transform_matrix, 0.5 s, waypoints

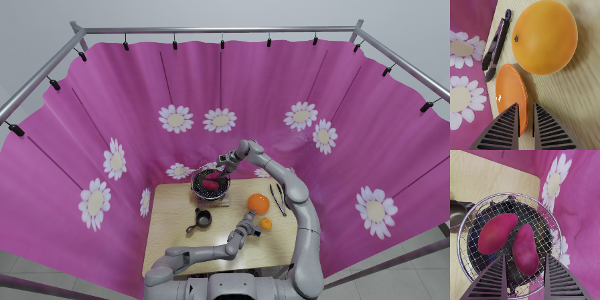R 668 44 265, 16 44 -88, 93 22 28, 63. L 508 -193 25, 71 -41 -57, -49 29 -82, 23. Camera -65 32 1307, 66 -2 -75, -1 -100 2
right matrix: -0.321 0.933 0.161 0.668 0.870 0.223 0.441 0.044 0.375 0.282 -0.883 0.265; gripper: 0.063
left matrix: -0.503 -0.494 0.709 0.508 -0.864 0.286 -0.414 -0.193 0.001 -0.821 -0.571 0.025; gripper: 0.023

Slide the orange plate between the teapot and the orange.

right matrix: -0.293 0.940 0.177 0.677 0.879 0.192 0.437 0.065 0.376 0.283 -0.882 0.230; gripper: 0.076
left matrix: -0.502 -0.497 0.708 0.507 -0.865 0.285 -0.413 -0.193 0.004 -0.820 -0.573 0.024; gripper: 0.000
